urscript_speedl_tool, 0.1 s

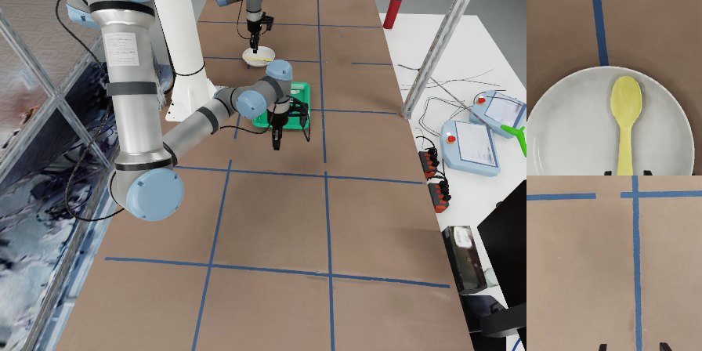R 37 823 745, 0 100 -1, -10 -1 -100, 47. L -58 915 1517, 1 100 0, -21 0 -98, 30. Camera 982, -1 81 59, 100 2 0

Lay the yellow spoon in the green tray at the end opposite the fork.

speedl(in_tool([0.000, 0.000, 0.000, 0.00, 0.00, 0.00]), a=5) # right
rq_move(120) # right
speedl(in_tool([0.001, -0.001, 0.030, 0.00, 0.00, 0.00]), a=5) # left
rq_move(167) # left
